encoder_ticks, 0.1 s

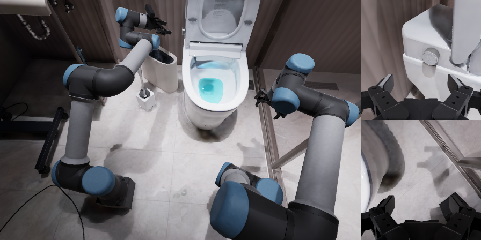R joints -204 -117 116 -90 -90 17, 333 -352 468, 1 -1 -100, -66 -75 0, 85. L joints -190 -36 48 -149 -136 34, 900 149 459, 38 -80 -47, -90 -43 0, 85. Camera -156 2 1195, 50 3 -87, 7 -100 0
-271,721,3367,1022,1021,2242,85,-113,1635,2591,353,498,2431,85

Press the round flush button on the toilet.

-271,721,3367,1022,1021,2242,85,-114,1637,2589,353,499,2430,85
